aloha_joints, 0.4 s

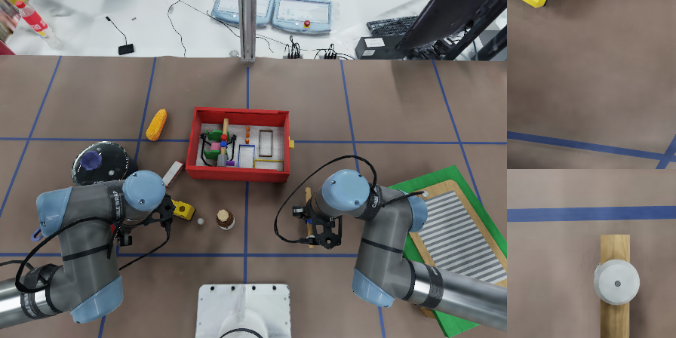R joints 23 -72 110 -87 105 -105, 314 -204 47, 0 0 -100, 3 100 0, 23. L joints -22 -112 -116 -51 -101 12, 281 353 89, -11 56 -82, -98 -20 0, 50. Camera 188 -20 788, 36 -1 -93, 0 -100 1
[-0.387, -1.950, -2.022, -0.897, -1.759, 0.211, 0.57, 0.396, -1.258, 1.927, -1.510, 1.833, -1.830, 0.26]

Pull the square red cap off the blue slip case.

[-0.401, -1.913, -2.052, -0.902, -1.763, 0.225, 0.11, 0.396, -1.258, 1.927, -1.510, 1.833, -1.830, 0.00]
